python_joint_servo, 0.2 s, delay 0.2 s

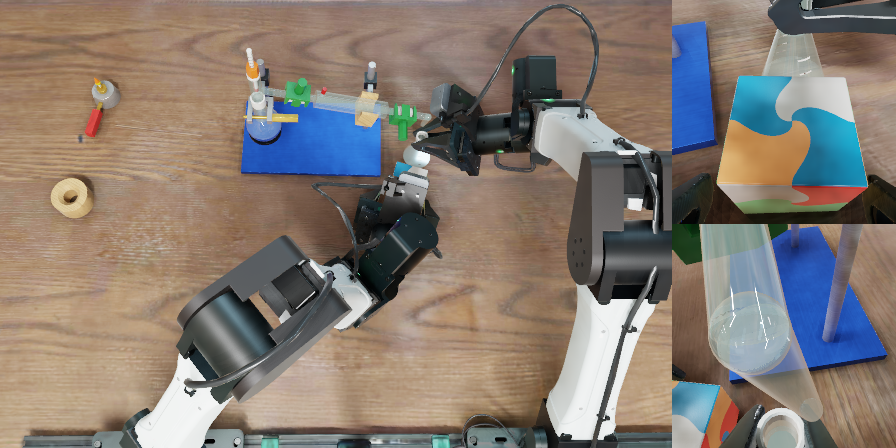R joints 0 131 84 -25 -60 -66, 456 -106 65, 16 86 -48, 98 -21 -5, 18. L joints -52 125 53 37 -28 -18, 371 -77 27, 83 -26 -50, -30 -96 0, 72. Camera 31 33 906, 32 -1 -95, -1 -100 1
right.servo_j([0.006, 2.285, 1.472, -0.443, -1.052, -1.147])
right.gripper.move(0.018)
left.servo_j([-0.902, 2.178, 0.928, 0.642, -0.496, -0.323])
left.gripper.move(0.072)

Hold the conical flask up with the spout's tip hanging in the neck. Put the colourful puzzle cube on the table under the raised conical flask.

right.servo_j([0.009, 2.247, 1.468, -0.431, -1.051, -1.141])
right.gripper.move(0.000)
left.servo_j([-0.932, 2.202, 0.851, 0.751, -0.535, -0.318])
